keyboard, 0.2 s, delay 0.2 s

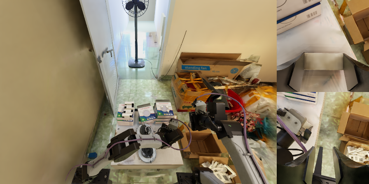R 324 607 314, -14 77 62, 98 0 21, 34. L 227 816 352, 35 58 74, 90 0 -43, 71. Camera 837, 0 72 69, 100 0 0

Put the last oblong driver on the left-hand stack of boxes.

R> x1 L> a32 r33 w6 i1 e7 j2 x15
